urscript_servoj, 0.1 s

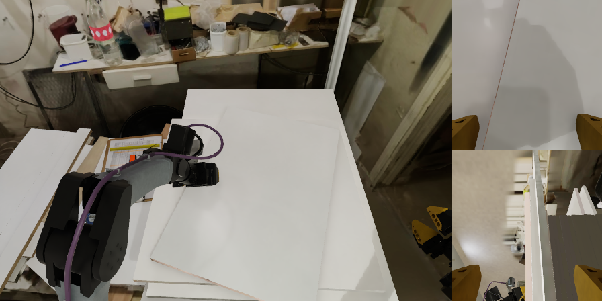R joints -59 147 67 81 -83 90, 367 -518 26, 91 41 0, 1 0 -100, 68. L joints -14 122 84 -22 9 -15, 487 82 32, 45 -27 -85, -9 -96 26, 70. Camera 6 -2 712, 65 1 -76, 1 -100 -1
servoj([-1.0229, 2.5713, 1.1765, 1.4094, -1.4503, 1.5769]) # right
rq_move(68) # right
servoj([-0.2427, 2.1219, 1.4634, -0.3834, 0.1569, -0.2640]) # left
rq_move(62) # left

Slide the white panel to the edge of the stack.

rq_move(72) # right
servoj([-0.2407, 2.1231, 1.4779, -0.3924, 0.1661, -0.2521]) # left
rq_move(63) # left
